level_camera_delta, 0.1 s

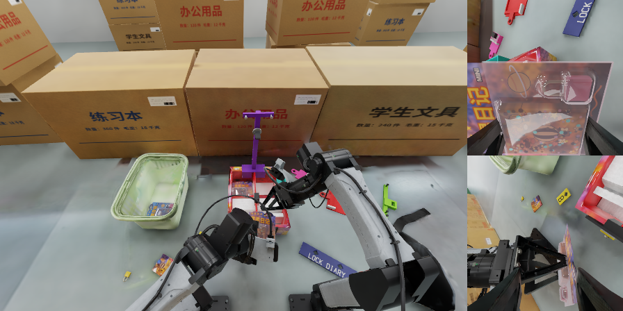R 94 533 288, -75 65 -10, 57 72 39, 51. L 60 617 229, 58 70 41, -8 55 -83, 68. Camera 822, -2 73 68, 100 2 0

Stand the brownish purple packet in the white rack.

R512514517506500498499 L500500500500500500488
